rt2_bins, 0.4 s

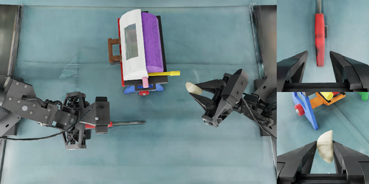R 36 -169 89, 43 75 -49, 86 -50 -1, 22. L -59 150 59, 2 -25 -97, -100 -7 0, 35. Camera -155 2 783, 26 0 -97, 1 -100 0

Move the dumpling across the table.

0 96 142 125 129 127 164 182 128 128 128 128 128 128 109
